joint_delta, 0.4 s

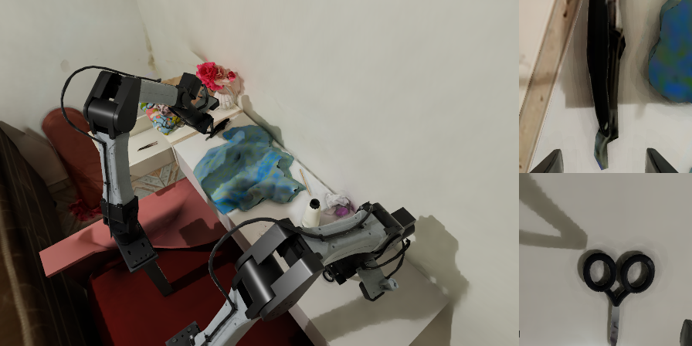R joints -7 121 98 -66 -10 87, 410 -232 185, 3 17 -99, -100 8 -2, 84. L joints 33 113 74 -24 7 13, 398 440 167, 45 14 -88, 30 -95 1, 43. Camera 47 -360 935, 38 51 -77, 80 -60 0

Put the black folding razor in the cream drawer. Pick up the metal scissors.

R518533414597500520499 L491580511573498497501
